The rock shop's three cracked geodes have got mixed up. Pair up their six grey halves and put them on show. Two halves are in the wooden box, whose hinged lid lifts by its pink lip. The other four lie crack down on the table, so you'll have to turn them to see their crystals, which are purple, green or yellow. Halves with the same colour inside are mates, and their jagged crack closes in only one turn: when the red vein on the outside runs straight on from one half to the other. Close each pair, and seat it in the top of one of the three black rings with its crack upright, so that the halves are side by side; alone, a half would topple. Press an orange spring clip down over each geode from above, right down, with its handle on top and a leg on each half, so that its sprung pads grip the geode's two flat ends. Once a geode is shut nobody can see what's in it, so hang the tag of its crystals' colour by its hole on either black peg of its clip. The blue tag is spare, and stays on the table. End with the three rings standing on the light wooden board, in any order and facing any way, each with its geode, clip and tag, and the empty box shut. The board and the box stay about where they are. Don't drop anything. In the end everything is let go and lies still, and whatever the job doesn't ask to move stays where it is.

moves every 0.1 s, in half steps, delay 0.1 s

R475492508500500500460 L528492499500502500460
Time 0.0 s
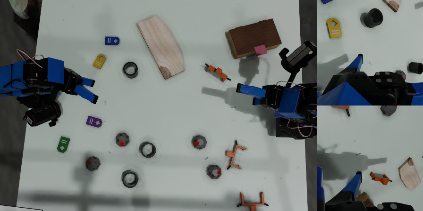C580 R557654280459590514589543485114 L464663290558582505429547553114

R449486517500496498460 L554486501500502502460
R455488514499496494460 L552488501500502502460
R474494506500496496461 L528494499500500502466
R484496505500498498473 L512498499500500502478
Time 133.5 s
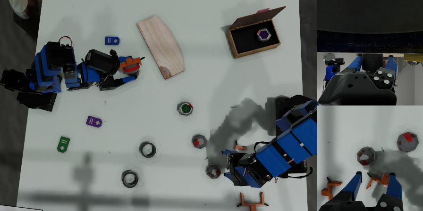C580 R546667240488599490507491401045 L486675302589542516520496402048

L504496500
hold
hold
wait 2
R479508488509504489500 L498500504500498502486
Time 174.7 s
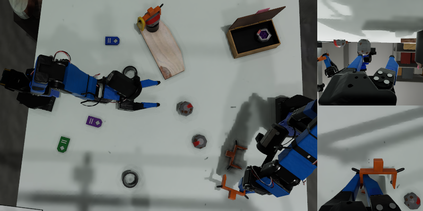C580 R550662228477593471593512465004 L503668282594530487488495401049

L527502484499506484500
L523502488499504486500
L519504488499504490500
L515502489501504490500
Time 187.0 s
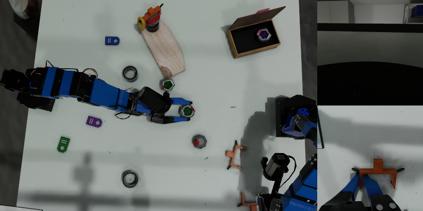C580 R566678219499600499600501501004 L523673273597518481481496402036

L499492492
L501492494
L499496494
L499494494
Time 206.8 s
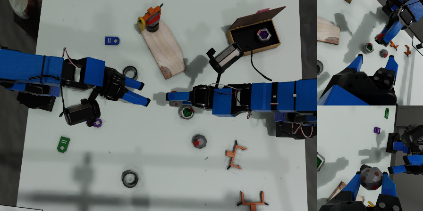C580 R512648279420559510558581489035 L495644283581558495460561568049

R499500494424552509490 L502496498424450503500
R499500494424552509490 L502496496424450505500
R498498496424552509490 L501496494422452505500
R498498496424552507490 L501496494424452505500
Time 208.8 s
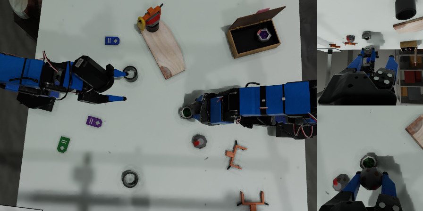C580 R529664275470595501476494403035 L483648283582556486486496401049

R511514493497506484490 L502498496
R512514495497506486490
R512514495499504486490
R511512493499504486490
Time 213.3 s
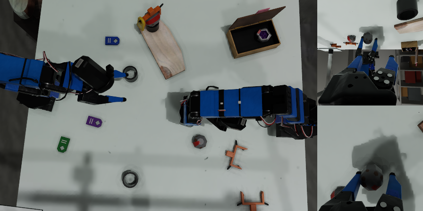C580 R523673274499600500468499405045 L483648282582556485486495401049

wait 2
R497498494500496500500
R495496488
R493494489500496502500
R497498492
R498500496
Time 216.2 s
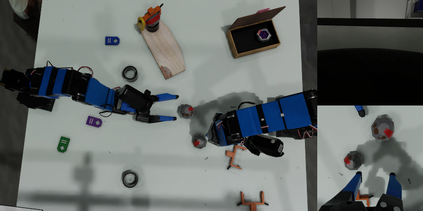C580 R540666262493600498458495410045 L514671274597512479479496402049

R534502479496498504500
R549504465495498507500
R555506463494496505500
R536504479
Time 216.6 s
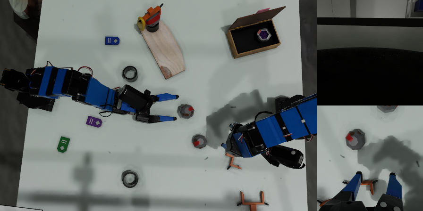C580 R549667255491599495458492410045 L514670273597512479479496402049

R528502481496494502500
R528502479496492502500
R527502484496492502500
R521502486496496502500
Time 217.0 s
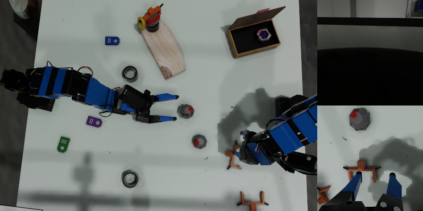C580 R556668251490599493463490408045 L514670273597511479479496402049

R517502488496496502500
R515502491
R513502491496496502500
R511500491
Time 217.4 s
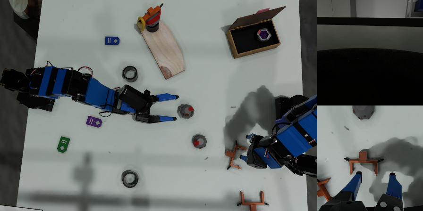C580 R559668249490599491466488407045 L514670273597511479479496402049

R511500493498498500500
R511502493498498500500
R508502495
hold
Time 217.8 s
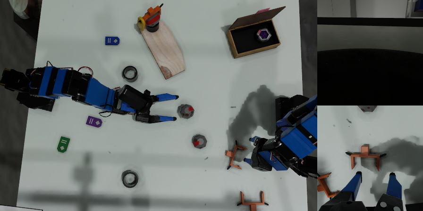C580 R562668247490599490467487406045 L514670273597511479479496402049

hold
hold
hold
hold
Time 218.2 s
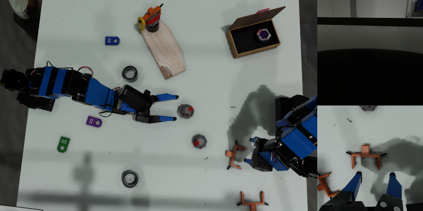C580 R562668247490599489467487406045 L514670273597511479479496402049

hold
R483506487509500491473 L512506505502498502500
R466512475517500484473 L523510510502496504500
R472510480511500489482 L515508509
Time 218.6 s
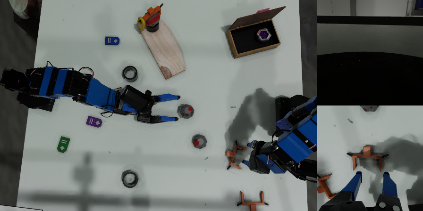C580 R560669245493600493467491406030 L516670273597510479479496402049

R483508487509500491495 L514508505
R483508489511500489500 L524510504
R489516493505500493500 L526508502
R498524502 L524508504
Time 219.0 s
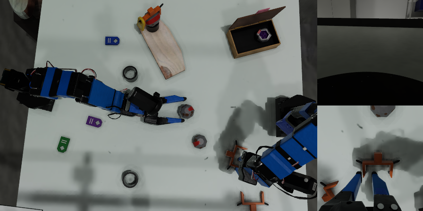C580 R556671242500600499466499406019 L520671272597511479479496402049

R500518504 L516508505
R500516504 L507504505
R500518504 L501504506
R503518506 L499506508
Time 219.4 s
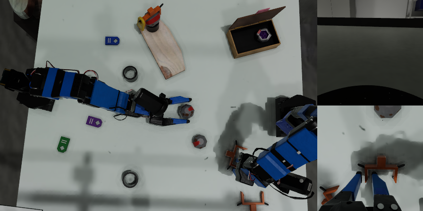C580 R555674241499600498466498406019 L523672272597511479479496402049

R501516506 L499504506
R503512506 L501504506
R498510502 L501504506
R496510500500500500500
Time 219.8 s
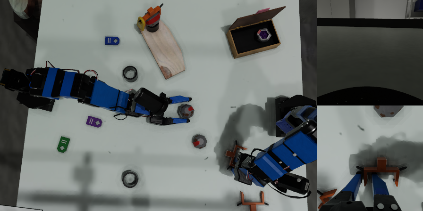C580 R556676241499600499466499406019 L523672272597511479480496402049

R496506500
R498502502
R498502502
R498502502
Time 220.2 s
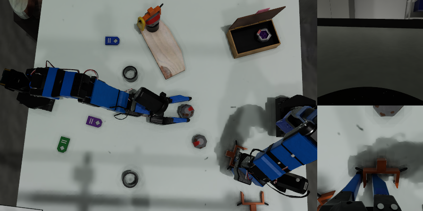C580 R556677241499600499466498406019 L523672273597512480480496402049

R500504504
hold
hold
hold
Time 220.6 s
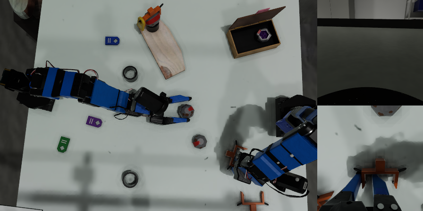C580 R556678242500600499466499406019 L523672273597512480480496402049

hold
R500500504500500500495 L498500502500500500495
R503498508500502500495 L498500504500498500495
R503498506500502500495 L498500502500500500495
R502500502500500500495 L498500500500500500495
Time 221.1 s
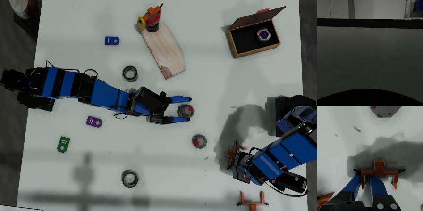C580 R556678242500600499466499406015 L523672273597512480480496402045

R500498500500500500495 L498498500500500498495
R502498500500500500495 L500498500500500498495
R502498500500500500495 L500498500500500500495
R502498500500500500495 L500498500500500498495
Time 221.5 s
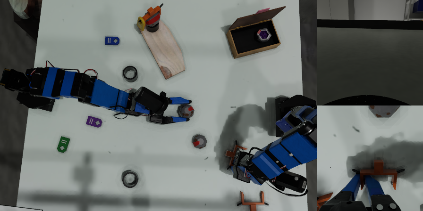C580 R556678242500600499465499406006 L523673273597513480481496402039

R500498500500500500495 L500498500500500498495
L500498500500500500495
L500498500500500500495
R500464498 L502460500500500498464
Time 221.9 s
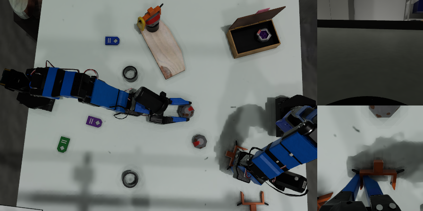C580 R556678242500600499465499406004 L522673273597513480481496402036

R498430498498500502496 L506422499500500496464
R493452495495500507496 L510436499499500494465
R496486496496500504496 L506470499
R491488493489500513496 L487496509501498510490
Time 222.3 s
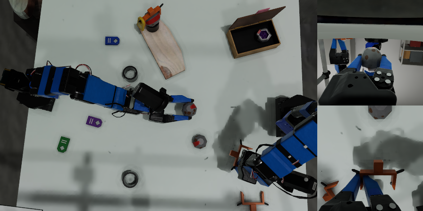C580 R556669243500600499465499406004 L523664273597512480480496402036

R483478486478502522496 L476490518502496520490
R480476484476502526496 L466484525500492526490
R480474484476502526496 L458484528501492530490
R483478487478502522496 L455488530503490534490
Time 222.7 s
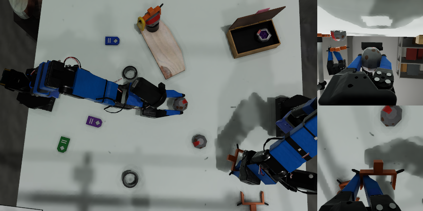C580 R552665240484597484467480408004 L516664278594531484485495401036

R485482489482502520496 L455490530501490534490
R491490495491500511496 L455486532501488532490
R498496498 L455486532501488534490
L454486528499488532490
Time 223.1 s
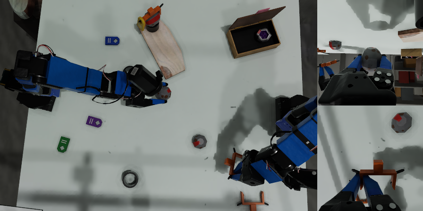C580 R550662238474593475470467410004 L505663285582557492494494400036

L456486528499486530490
L459486530499486530490
L458486528497486530490
L460484528497484528490
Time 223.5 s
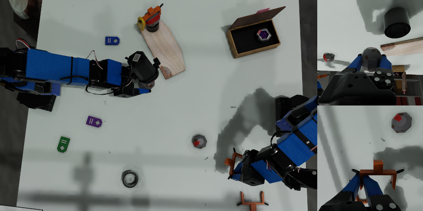C580 R550662238474593475470467411004 L494663291563578498505494400036

L464480529496484526490
L462480528496482526490
L464480527496482524490
L484484518497490510490
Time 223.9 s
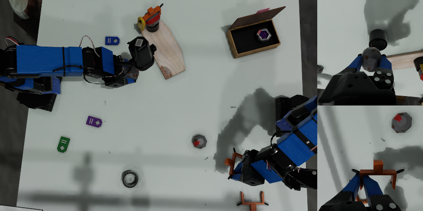C580 R550662238474593475470467411004 L484661297541591503518495402036

L487486513497490508490
L479486516495488514490
L481486516497486514490
L493488509499492506490
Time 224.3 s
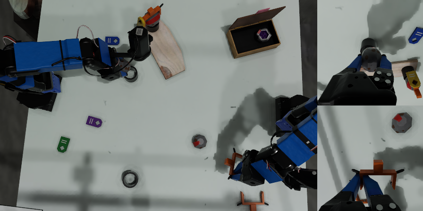C580 R550662238474593475470467411004 L479660300529596503527495404036

L495492509498494504490
L491492509499492506490
L489492509499492506490
L491492507499494506490
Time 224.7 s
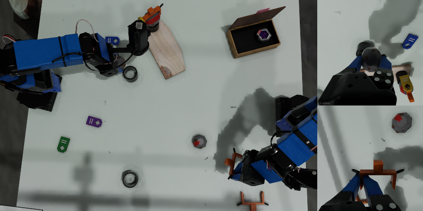C580 R550662238474593475470467411004 L477660302523597503532496405036

L491492507497492508490
L493492509499492506490
L497492506498494502490
L498494504
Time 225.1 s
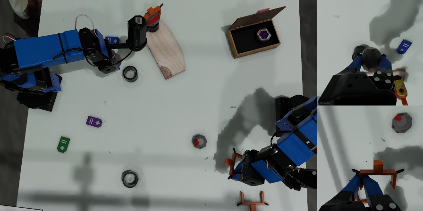C580 R550662238474593475470467411004 L474659304516599502536496407036

L502494502
L502494500
L504494500
L502494500
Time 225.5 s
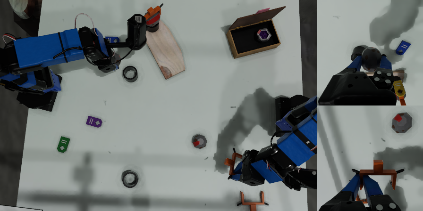C580 R550662238474593475470467411004 L474659304516599502537496407036

L502496500
hold
hold
hold
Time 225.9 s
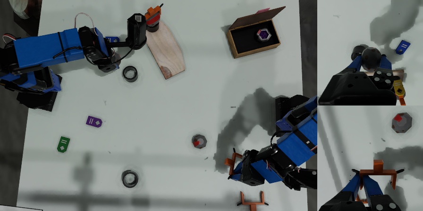C580 R550662238474593475470467411004 L474659304516599502538496407036

hold
L523504488497510512490
L542510476492520527490
L530508481495514516490
L527504490497510512490
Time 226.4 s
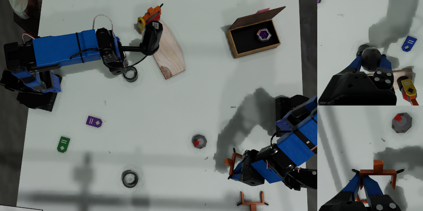C580 R550662238474593475470467411004 L479660302506600499532497405036

L531508487496510518490
L523508488497508512490
L512506495
L508510497
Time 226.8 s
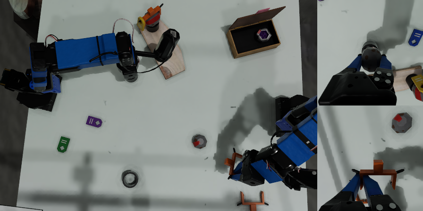C580 R550662238474593475470467411004 L484661300497600497527498404036

L502516496499502506490
L498518496499502510490
L498518498499502508490
L498518498499502508490
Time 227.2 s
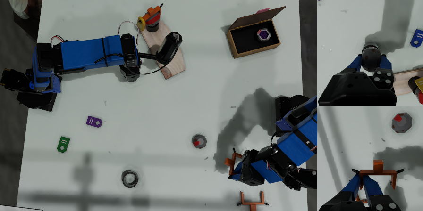C580 R550662238474593475470467411004 L484664300492600496527499404036

L500516498499502508490
L500514498499502506490
L498514496
L496514496498502504490
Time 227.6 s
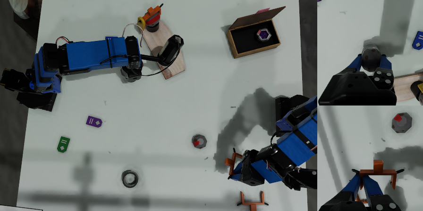C580 R550662238474593475470467411004 L484666300488599496527499404036

L496510498
L498510498
L500506498
L498506498
L498506498
L498508498
L498506498
L498504498
L498504498
L498504498
L498504498
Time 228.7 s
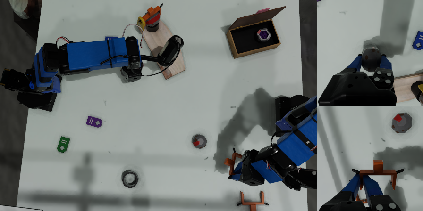C580 R550662238474593475470467411004 L484666300488599496527499404036

hold
L500502500500500500514
L500502500500500502513
L500502498500500502511
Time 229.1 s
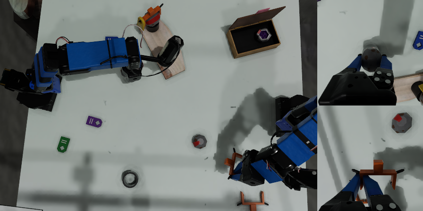C580 R550662238474593475470467411004 L484667300487599495527499404041

L502494502
L502494502
L502494502
hold
L504496498500502496500
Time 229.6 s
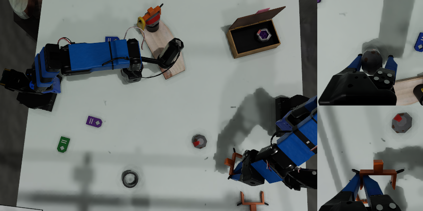C580 R550662238474593475470467411004 L484668299486599495526499404048

L506496495
L504498498
L502500498
hold
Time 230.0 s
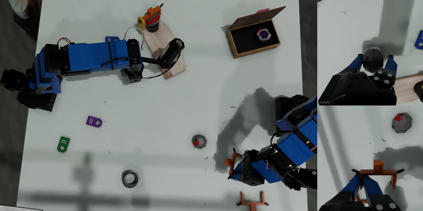C580 R550662238474593475470467411004 L485667299488599496526499403048

hold
L500470500501502490500
L498440500502502480500
L496452498503500484500
L496486498501500494500
